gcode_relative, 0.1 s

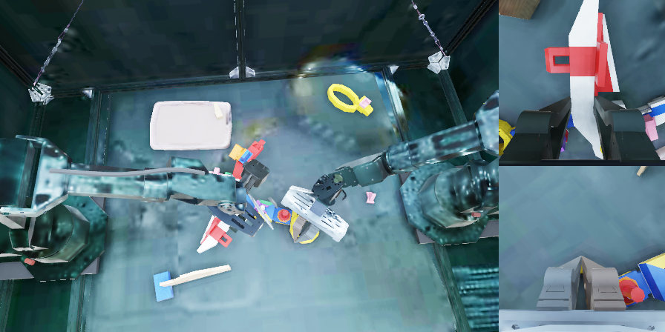R -55 -92 28, -41 36 -84, 65 76 2, 0. L -1 63 62, 2 1 -100, 67 74 2, 24. Camera -168 27 795, 37 -3 -93, -9 -100 -1

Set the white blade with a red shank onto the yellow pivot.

T2 G91 G1 X0.0 Y0.0 Z0.0 A0.0 B0.0 C0.0 S11.0
